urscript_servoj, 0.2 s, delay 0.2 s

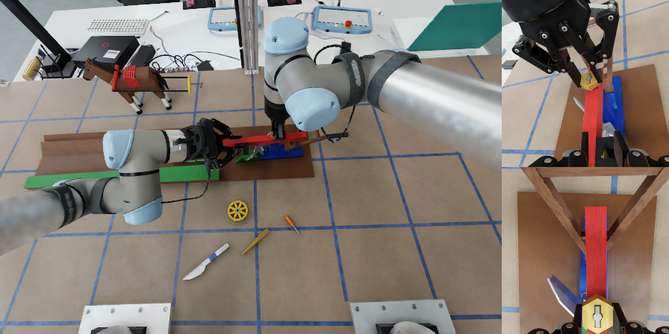R joints 106 -66 90 -117 -91 104, 578 -73 142, 1 0 -100, -100 -5 -1, 30. L joints -91 -109 -127 -1 45 78, 539 41 164, 36 -73 -59, -91 -13 -39, 27. Camera 219 -14 696, 41 3 -91, -2 -100 -5
servoj([1.8480, -1.1444, 1.5790, -2.0368, -1.5888, 1.8074]) # right
rq_move(167) # right
servoj([-1.5878, -1.8949, -2.2207, -0.0250, 0.7783, 1.3566]) # left
rq_move(177) # left

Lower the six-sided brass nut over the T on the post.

servoj([1.8485, -1.1388, 1.5820, -2.0433, -1.5900, 1.8058]) # right
rq_move(255) # right
